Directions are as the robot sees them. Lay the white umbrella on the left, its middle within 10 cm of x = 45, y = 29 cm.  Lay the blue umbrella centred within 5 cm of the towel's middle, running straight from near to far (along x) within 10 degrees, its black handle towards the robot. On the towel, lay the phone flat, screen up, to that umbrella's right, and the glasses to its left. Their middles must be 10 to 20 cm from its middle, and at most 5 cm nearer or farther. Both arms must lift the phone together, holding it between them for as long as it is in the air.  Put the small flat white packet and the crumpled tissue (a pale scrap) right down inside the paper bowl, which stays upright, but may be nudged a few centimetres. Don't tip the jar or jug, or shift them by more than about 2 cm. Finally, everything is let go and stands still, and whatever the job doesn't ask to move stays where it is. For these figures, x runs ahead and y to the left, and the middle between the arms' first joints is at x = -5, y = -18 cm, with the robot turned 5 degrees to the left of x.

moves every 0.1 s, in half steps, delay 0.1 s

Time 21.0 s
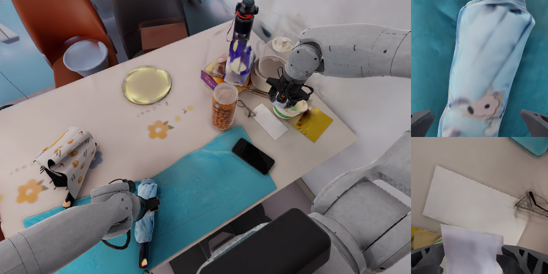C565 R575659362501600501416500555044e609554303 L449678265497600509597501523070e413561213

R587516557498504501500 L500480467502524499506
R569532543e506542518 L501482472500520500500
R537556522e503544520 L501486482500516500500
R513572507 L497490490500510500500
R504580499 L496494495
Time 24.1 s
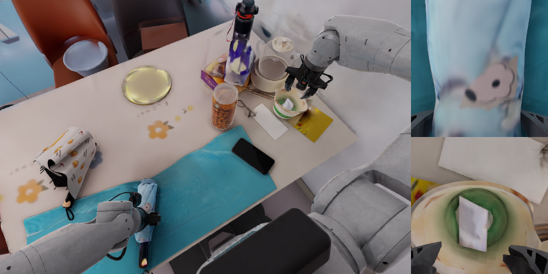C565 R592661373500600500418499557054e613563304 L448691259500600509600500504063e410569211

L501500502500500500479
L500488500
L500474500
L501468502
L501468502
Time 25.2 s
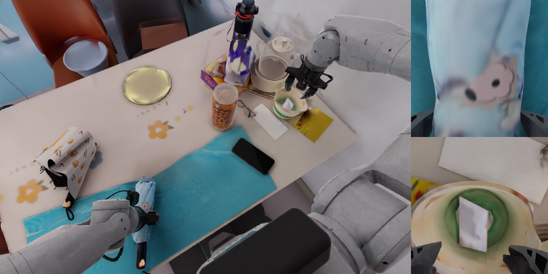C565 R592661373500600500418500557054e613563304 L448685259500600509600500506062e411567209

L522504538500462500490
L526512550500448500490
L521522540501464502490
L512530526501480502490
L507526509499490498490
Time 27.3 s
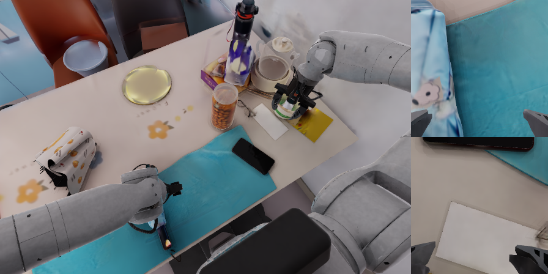C565 R576666350481595477420499560065e616566303 L468672280496598517598500522071e418562232

R449558421475504517500 L612498563518542501500e545520587
R457554432481504515500 L623512544516542498500
R466550440483502511500 L627520536518544497500
R474536457486502508500 L627524530518542497500
R484526469491500505500 L626524529516542495500
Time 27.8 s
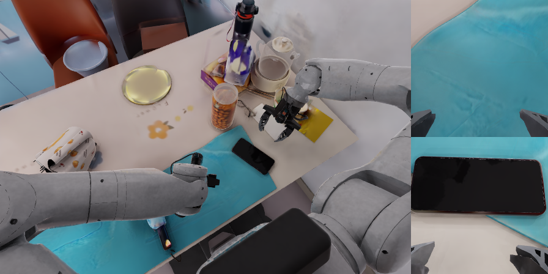C565 R564679334468586461423499563065e617574305 L498674294506594534598500482067e432566254

R493514485 L626524529515542493500e587510567
R498504494 L625524530515542493500e595504560
L614522533516540495500
L609522529514536492500
L582518520509526493500
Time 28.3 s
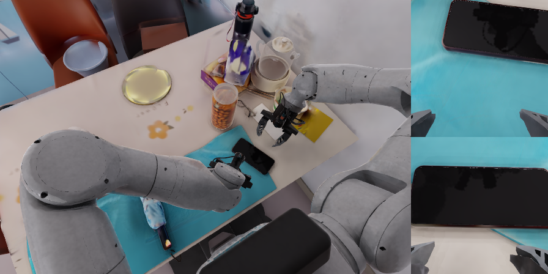C565 R563681331467585459422500563065e616575306 L531679301527587541584500446067e452570270

L551514514505518496500e552492515
L522508508503508500500e536482507
L499500508
L495500504
hold
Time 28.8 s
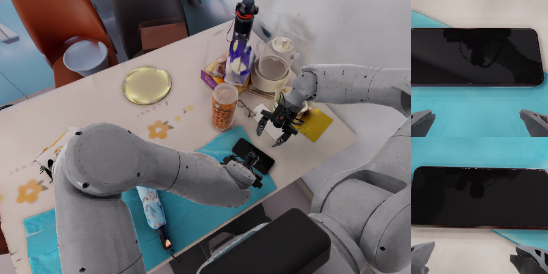C565 R562681331466585459422500563065e615575306 L540681304534585541577500437067e461571273

hold
R496512498 L499512506
R494524495 L503522510
R491542489 L508542514
R489554486 L510554520
R491550482 L509548518e533524510
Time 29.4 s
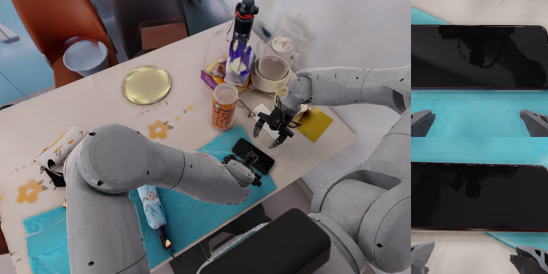C565 R560687331465585460423499564065e612575309 L541687306533585542578500437067e464575274

R494540479 L509536515e532516508
R491524479 L512522519
R488512474 L516512523
R484502477498498501500 L516498521500498497500
R488498481495498504500 L515490516504498495500
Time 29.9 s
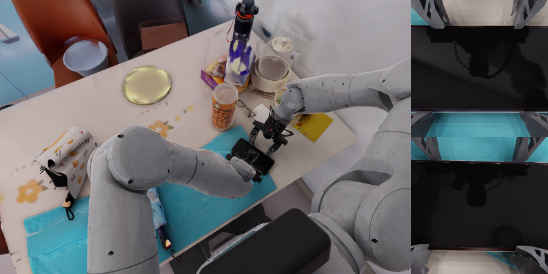C565 R557694326467585459423500563065e609577312 L544694311533585541578501437067e470579276

R487496480494498505500 L518484519505498494500
R486494478494498505500 L517482522505498494500e511490501
R486488478495498506500e511504491 L517474522505500494500e510484500
R484480479495498506500e516502488 L516468523506500495500
R483468478495498506500 L514456522506498495500
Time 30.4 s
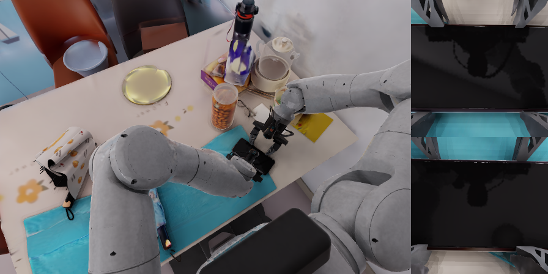C565 R557693326467585459422500563065e610577312 L545693310533585541578499437067e471578276

R483458478495498506500 L514446522506498495500
R482464481495498506500 L513452523508500494500
R482472481495498506500 L513460523508500494500
R483484478494498505500 L514470522506500495500
R483490478494498505500 L516476521506498495500
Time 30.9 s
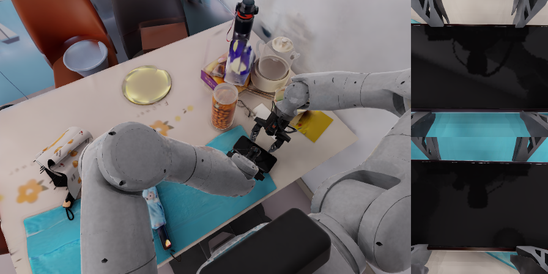C565 R557687326467585459422500563065e614576308 L544687311533585541578500437067e469573275

R484494477494498505500 L516480521506498495500
R484494477495498506500 L516480521506500495500
R486494478495498506500 L516482521505500494500
R486494478494498505500 L516482521505500494500
R484494477495498504500 L514482522506500495500
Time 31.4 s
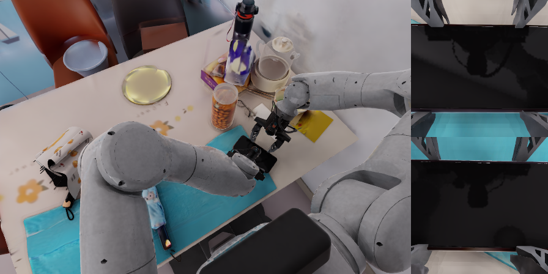C565 R557686326467585459422500563065e614576308 L544687311533585541578500437067e469573275

R483494478495498504500 L514482522506498495500
R484494479495498506500 L514482522506498495500
R486494478495498506500 L514482522506500495500
R486494478495498506500 L516482521505500494500
R486494478495498506500 L514482522505500494500
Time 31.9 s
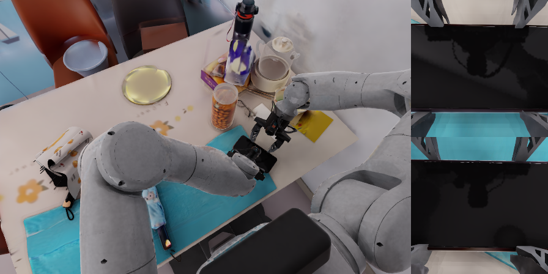C565 R557686326467585460422500563065e614576308 L544687311533585541578500437067e469573275

R484494479495498506500 L514482522506498495500
R484494479494498505500 L514482522506498495500
R484494479494498505500 L514482522506498495500
R484494479495498506500 L514480522506500495500
R484494479495498506500 L514480522506500495500
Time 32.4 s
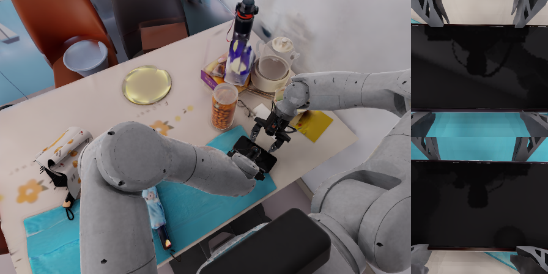C565 R557686326467585460422500563065e614576308 L544687310533585541578500437067e469573275

R486496478495498506500 L514482522506500495500
R486496478494498505500 L514482522506500495500
R486494478494498505500 L514482522506498495500
R486494478495498506500 L514480522508498494500
R484494479495498506500 L516480523508500494500
R486496478494498505500 L516482521505500494500
R486496478494498505500 L514482522505500494500
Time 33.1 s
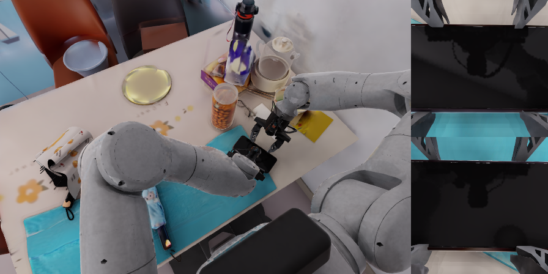C565 R557686326467585460422500563065e614576308 L544687310533585541578500437067e469573275

R484494479495498506500 L516482523506498495500
R485494481495498506500 L516482523506498495500
R485494481495498506500 L516482523508500494500
R485494481495498506500 L516482523508500494500
R484494479495498506500 L516480523505498494500
